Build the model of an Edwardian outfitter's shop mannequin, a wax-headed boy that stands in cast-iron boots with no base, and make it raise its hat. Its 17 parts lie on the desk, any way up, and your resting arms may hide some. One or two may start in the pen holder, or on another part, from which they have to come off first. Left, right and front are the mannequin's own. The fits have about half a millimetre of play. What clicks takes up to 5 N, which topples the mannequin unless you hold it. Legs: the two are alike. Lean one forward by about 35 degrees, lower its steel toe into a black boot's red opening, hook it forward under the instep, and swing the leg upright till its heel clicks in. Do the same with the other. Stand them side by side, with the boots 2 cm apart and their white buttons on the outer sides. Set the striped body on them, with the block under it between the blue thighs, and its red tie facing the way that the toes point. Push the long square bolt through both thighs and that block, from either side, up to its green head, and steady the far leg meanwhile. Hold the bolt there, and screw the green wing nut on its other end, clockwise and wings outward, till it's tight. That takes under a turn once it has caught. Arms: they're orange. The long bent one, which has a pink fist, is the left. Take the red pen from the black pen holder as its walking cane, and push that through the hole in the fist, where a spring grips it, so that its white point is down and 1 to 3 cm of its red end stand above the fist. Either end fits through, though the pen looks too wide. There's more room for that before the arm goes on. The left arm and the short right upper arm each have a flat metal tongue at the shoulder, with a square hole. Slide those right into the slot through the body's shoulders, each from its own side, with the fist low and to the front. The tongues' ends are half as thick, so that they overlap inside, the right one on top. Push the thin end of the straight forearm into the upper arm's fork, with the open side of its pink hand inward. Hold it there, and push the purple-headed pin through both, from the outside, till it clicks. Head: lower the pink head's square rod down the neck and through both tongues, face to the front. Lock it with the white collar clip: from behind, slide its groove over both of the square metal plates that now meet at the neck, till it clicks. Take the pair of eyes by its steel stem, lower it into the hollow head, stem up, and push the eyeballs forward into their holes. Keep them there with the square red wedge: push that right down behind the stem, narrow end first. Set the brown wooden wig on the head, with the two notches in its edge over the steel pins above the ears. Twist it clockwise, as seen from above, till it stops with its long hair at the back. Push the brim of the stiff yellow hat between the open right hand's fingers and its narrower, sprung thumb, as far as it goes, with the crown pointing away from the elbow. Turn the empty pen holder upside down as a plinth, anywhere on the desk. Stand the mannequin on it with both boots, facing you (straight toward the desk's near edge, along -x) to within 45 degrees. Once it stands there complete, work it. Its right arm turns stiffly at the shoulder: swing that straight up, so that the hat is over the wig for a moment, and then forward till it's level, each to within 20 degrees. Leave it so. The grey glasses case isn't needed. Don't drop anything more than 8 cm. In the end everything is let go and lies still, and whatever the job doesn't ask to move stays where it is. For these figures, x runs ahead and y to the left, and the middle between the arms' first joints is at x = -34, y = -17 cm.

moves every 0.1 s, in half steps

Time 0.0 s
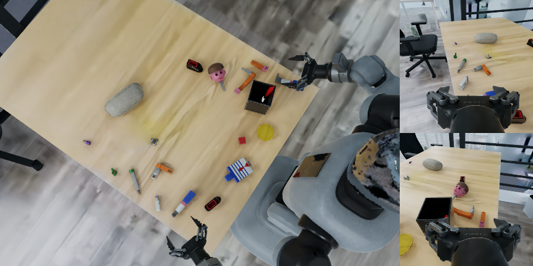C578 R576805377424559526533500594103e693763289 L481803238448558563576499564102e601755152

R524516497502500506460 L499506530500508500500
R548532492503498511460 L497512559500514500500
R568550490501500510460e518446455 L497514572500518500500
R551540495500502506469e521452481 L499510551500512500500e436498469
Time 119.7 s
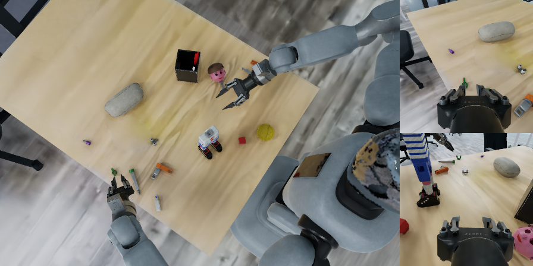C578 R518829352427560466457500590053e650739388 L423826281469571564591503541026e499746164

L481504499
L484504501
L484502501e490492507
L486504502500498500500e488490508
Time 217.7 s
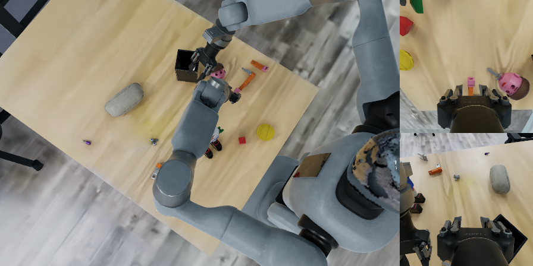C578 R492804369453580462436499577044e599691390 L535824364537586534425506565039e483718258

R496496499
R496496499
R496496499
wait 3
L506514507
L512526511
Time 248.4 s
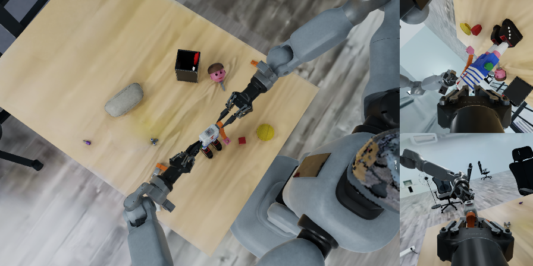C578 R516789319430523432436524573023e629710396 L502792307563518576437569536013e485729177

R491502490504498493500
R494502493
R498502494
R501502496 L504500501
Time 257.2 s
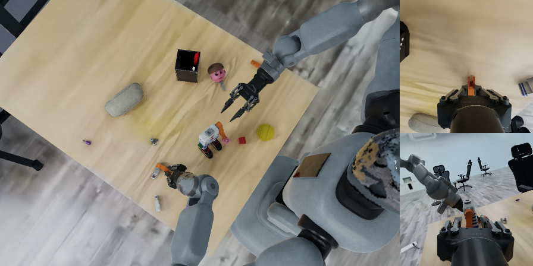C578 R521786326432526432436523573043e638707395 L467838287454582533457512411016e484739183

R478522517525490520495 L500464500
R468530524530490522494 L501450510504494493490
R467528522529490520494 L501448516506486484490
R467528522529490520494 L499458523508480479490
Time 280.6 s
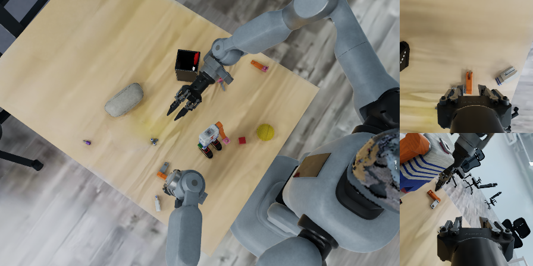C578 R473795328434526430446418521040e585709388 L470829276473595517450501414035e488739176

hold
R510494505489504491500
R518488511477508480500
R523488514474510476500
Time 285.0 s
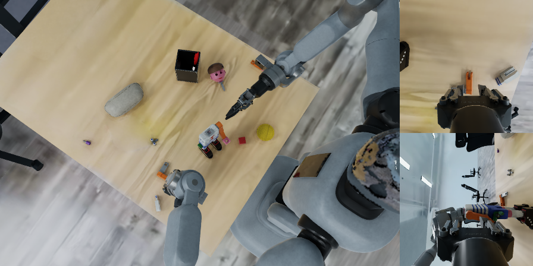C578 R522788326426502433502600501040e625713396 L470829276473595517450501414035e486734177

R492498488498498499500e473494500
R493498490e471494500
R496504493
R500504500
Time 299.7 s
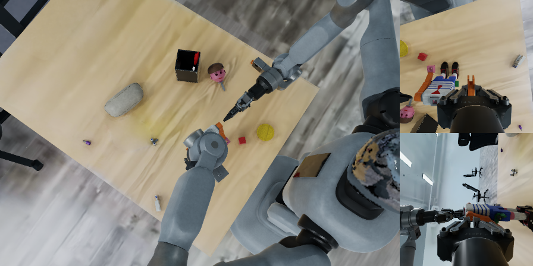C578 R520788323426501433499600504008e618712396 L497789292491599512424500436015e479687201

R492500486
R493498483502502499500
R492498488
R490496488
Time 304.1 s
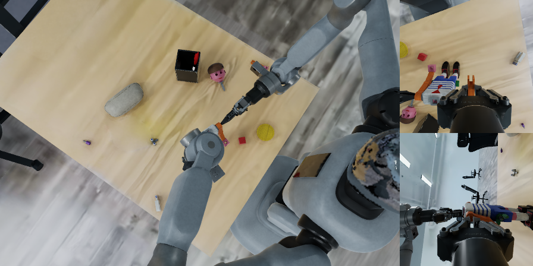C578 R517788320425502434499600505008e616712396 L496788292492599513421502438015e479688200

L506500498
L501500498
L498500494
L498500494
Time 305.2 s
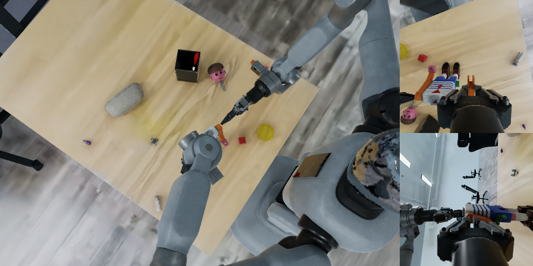C578 R518788320425502434499600505008e616712396 L496788291493599513421503439015e480688198

R511500509
R511500509
R512500511
R509500508
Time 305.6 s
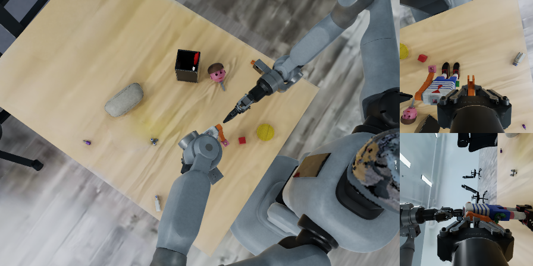C578 R520788322425502434499600505008e618711396 L496788291493599513421503439015e480688198

R504500505
hold
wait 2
R498502494501504502500
R494500487501506502500
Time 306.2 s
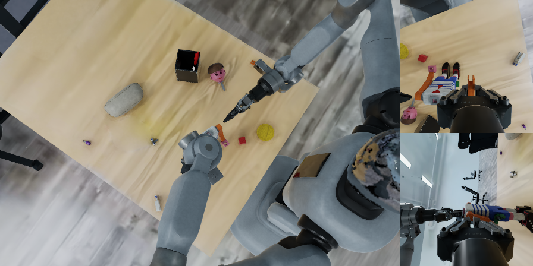C578 R520788322424502435498600505008e618712396 L496788291493599513421503439015e480688198

R493500483
R492498486501504502500
R492500486
R497500489
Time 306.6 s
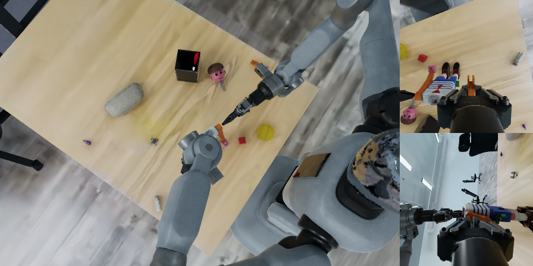C578 R519788319422502437498600506008e618713396 L496788291493599513421503439015e480688198

R493498492
R491498490
R493498492
R496500495
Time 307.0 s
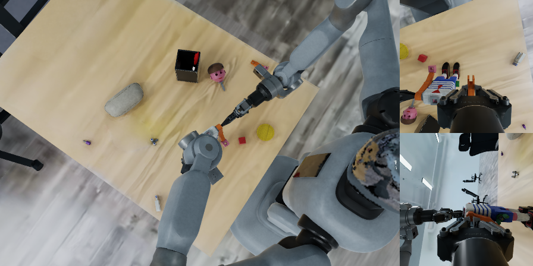C578 R518788318422502437498600506008e617713396 L496788291493599513421503439015e480688198

hold
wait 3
L498498501500506500490
L494498502501510502490
L499498502498506499490
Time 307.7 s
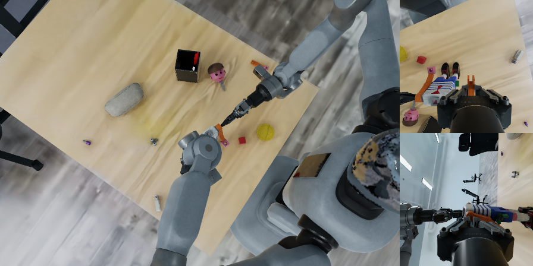C578 R517788318422502437498600506008e616713396 L495788291493599513418502443015e480689198

L503498503494502493490
L502502506502500501490
L500506508516498510490
L507500504504500501490
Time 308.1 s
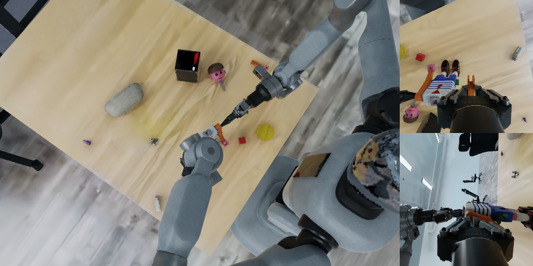C578 R517788318422502437498600506008e616713396 L494788292491598516418502443015e480689197

L511494501486500488490
L506496505497500497490
L506502507515500508490
L513504502504500501490
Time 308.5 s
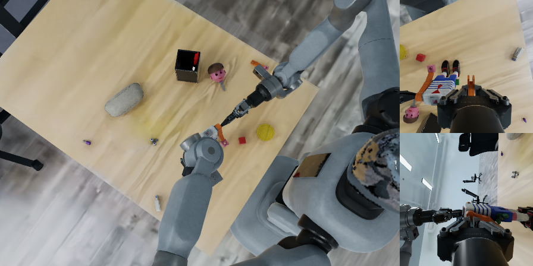C578 R517788318422502437498600506008e616713396 L495788292491598515418501442015e480689197

L513502502486502489490
L507502508497502497490
L505504511514500506490
L516500504503500497490
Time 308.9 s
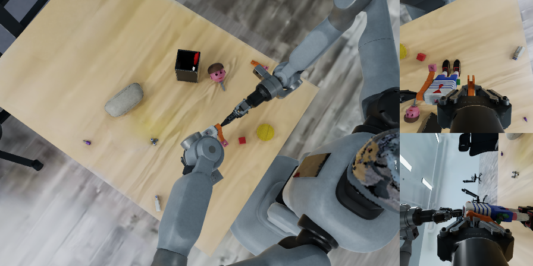C578 R517788318422502437498600506008e616713396 L495788293491598515418502443015e479689198

L516494497486500488490
L506498505494500495490
L504504507507500502490
L509504503
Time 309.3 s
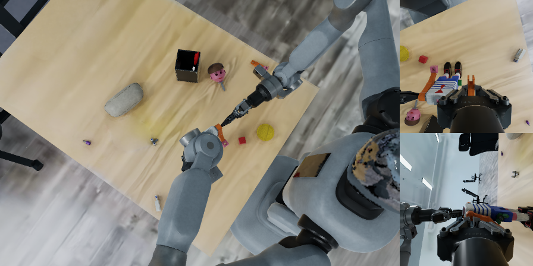C578 R517788318422502437498600506008e616713396 L496788293493599514418502443015e479688200

L506502500
L504502501
L504502501
L504502501
L504502501
hold
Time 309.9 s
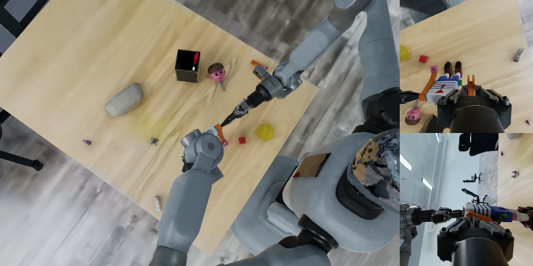C578 R517788318422502437498600506008e616713396 L496788293493599514418502443015e479688199

hold
L510502505500500500508
L516502510
L519500513
L518500511
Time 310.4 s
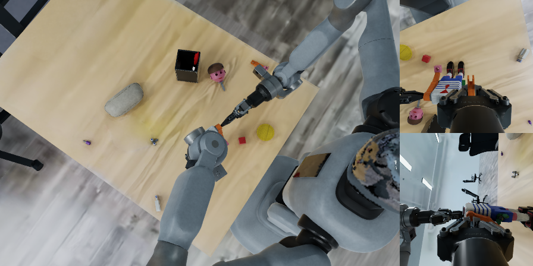C578 R517788318422502437498600506008e616713396 L499788295493599514418503443016e479688202

L518502511500500500508
L513502509
L510502505
L510502505
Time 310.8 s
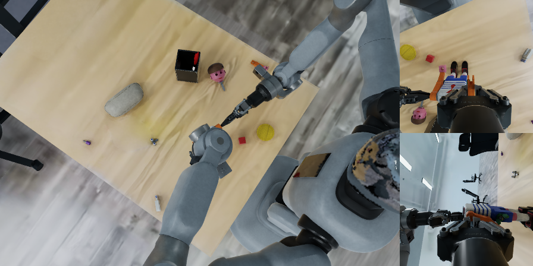C578 R517788318422502437498600506008e616713396 L502788297493599515418503443016e479687205

L510502505
L510502505
L508502506
L507502504
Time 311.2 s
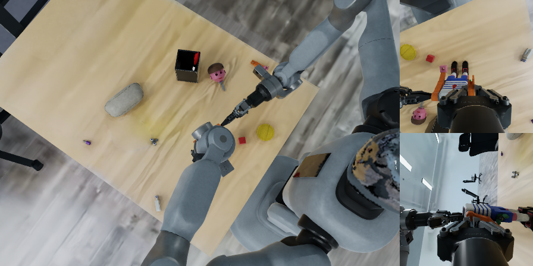C578 R517788318422502437498600506008e616713396 L503788298492599514418502443016e479686207

L507502504
L507500504
L507500502
L506500505
L506500505
L506500505
L506500505
L506500505
L506500505
L506500505
L506500505
L506500505
L506500505499502498540
L506500505499502498540
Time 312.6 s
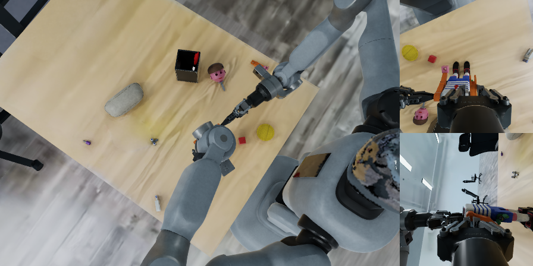C578 R517788318422502437498600506008e616713396 L504788298494599514418503443036e479686208

L500502500500500500540
L493502498499498502530
L493502498499498502519
L493502498498500501509
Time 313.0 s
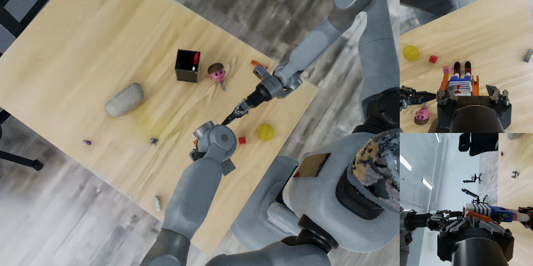C578 R517788318422502437498600506008e616713396 L505788299494599514418503443074e479686208

L493502496
L493502498
L491502498
L491502498
R509500508 L494484495
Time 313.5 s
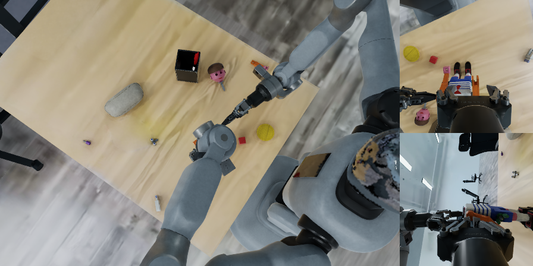C578 R518788318422502437497600506008e617713396 L505788298494599514418503443075e479686208

R519500515 L496468493
R530500531 L496456520504502501500
R539502538 L499454544508504498500
R528502531 L495466539
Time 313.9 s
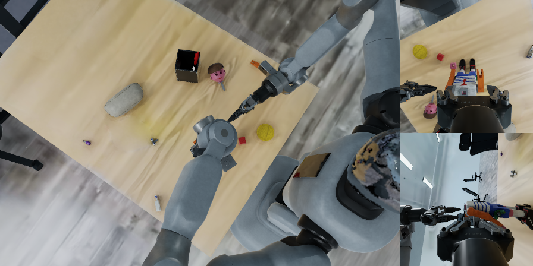C578 R523788322423501437497600505008e622712396 L507780303497598517417507445075e480683209

R512504517 L494482548506502498500
R502500508 L498492561507506494500
R500502506 L497492572508506493500
R500502506 L490494545505502496500
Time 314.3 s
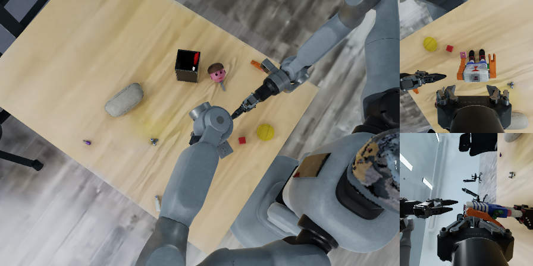C578 R524788323423502437497600506008e623711396 L508777315502597523415513449075e479684215

R501502504 L493500546505502496500e493520525
L496504562507504496500
L499504573509506495500
R501502504e492494500 L492502544506502498500
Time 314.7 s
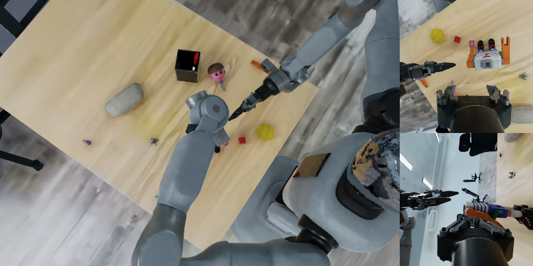C578 R524788324422501437497600505008e623711396 L509777326507596528414519454075e477688222

R501502504e492494500 L492512542505502496500
L496524557507504496500
L497530566508504493500
L493518540505502496500
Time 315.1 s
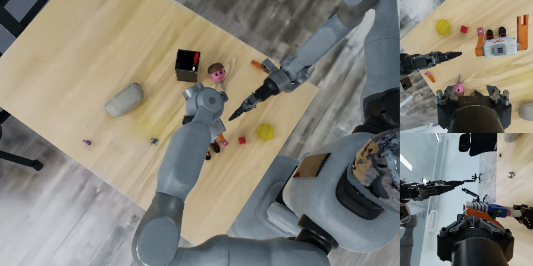C578 R524788324422502437498600505008e622711396 L510781337512594533413526458075e476693228

L490526536505502496500
L497536551507506496500
L498550555507504496500
L492530536
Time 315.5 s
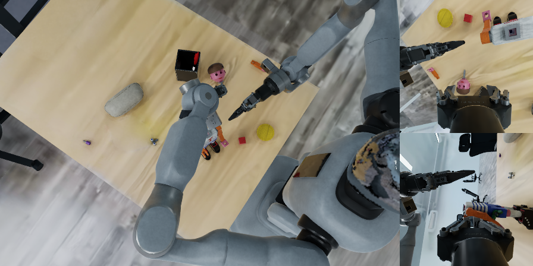C578 R524788324422502437498600506008e622711396 L511788347516591538412531463075e476700233

L493534531505502496500
L494544543509504495500e501524525
L495560545508504493500e503530532
L490538528
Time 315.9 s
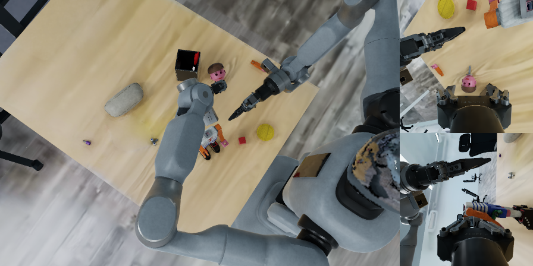C578 R524788324422502437498600506008e622711396 L513795355522588543413537468075e476705238

L487542527504500499500
L492548542508504498500
L494562543509504495500e508530535
L489542526e508504525
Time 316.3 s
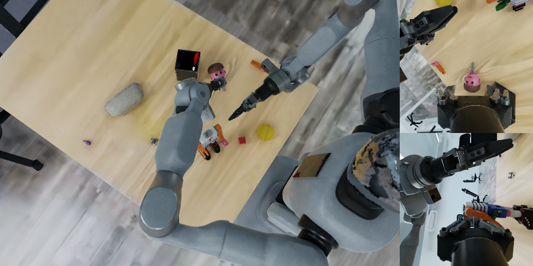C578 R524788324422502437498600506008e622711396 L514804363526584547413542474075e477712242

L485544525504502499500
L491550540508504498500
L489560541507502496500
L487542527
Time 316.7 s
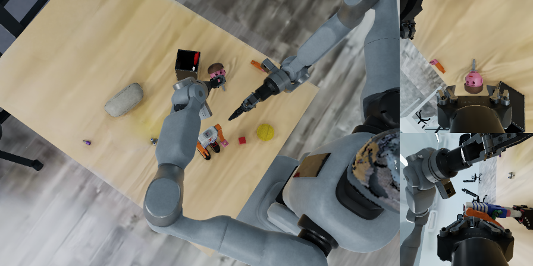C578 R524788324422502437498600506008e622711396 L515812370531580551414546479075e479717248

L485536521502500501500e509506524
L492532523504502501500e510504526
L491536517
L486530515501498502500
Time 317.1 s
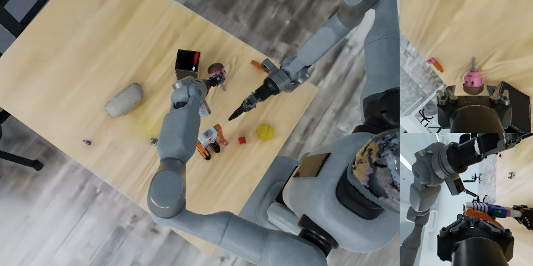C578 R524788324422502437498600506008e622711396 L515817375533578553414548482075e480719252

L489524514502500501500
L490522509
L490520507
L492518507
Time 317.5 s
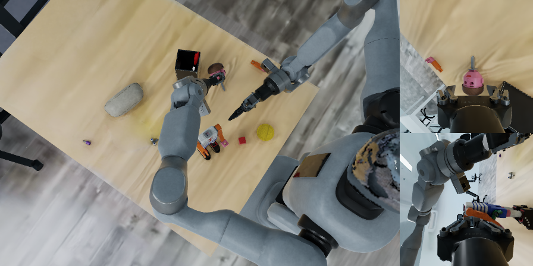C578 R524788324422502437498600506008e622711396 L515820377533578554414549483075e481722254

L492516507500500500500
L491518505
L487518504e505496509
L490512501e502492508
